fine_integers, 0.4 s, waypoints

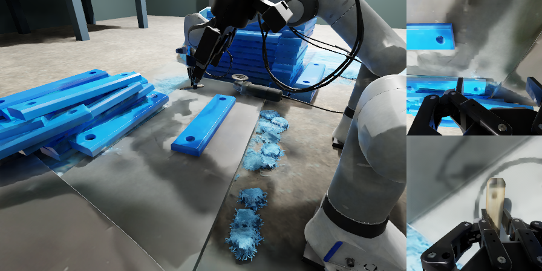R 767 -258 61, 0 -1 -100, -83 56 -1, 24. L 360 292 349, 41 4 -91, -16 99 -2, 87. Camera 94 724 501, 45 -72 -54, -85 -53 0
76743,-25774,6140,14814,-27694,119,2426,35984,29159,34851,-2200,27104,145,8723

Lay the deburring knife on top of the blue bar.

70720,-21459,8917,17759,-25856,63,3,35989,29165,34831,-2212,27099,143,8757
